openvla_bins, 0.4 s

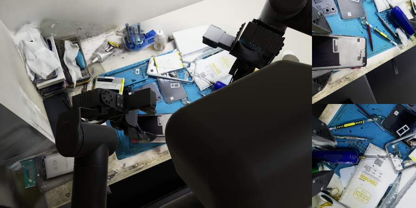R 235 -60 872, 0 36 93, 54 -78 30, 57. L -7 62 854, 58 27 77, 4 93 -36, 72. Camera 862, 0 -36 -93

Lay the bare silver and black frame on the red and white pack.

128 128 128 128 128 128 131 128 129 130 127 127 129 126
